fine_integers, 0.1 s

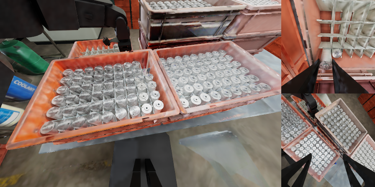R 532 -253 527, 45 33 -83, 81 -55 22, 84. L 671 110 137, 3 -1 -100, 99 17 3, 33. Base. Camera 218 25 444, 50 0 -87, 0 -100 0
53171,-25299,52719,-25560,-14609,-8916,8356,67103,10954,13680,20064,23789,170,3350,0,0,0

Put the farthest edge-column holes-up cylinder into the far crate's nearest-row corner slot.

53170,-25310,52708,-25569,-14593,-8892,8448,67113,10996,12877,20120,23814,261,1838,-13,-6,0
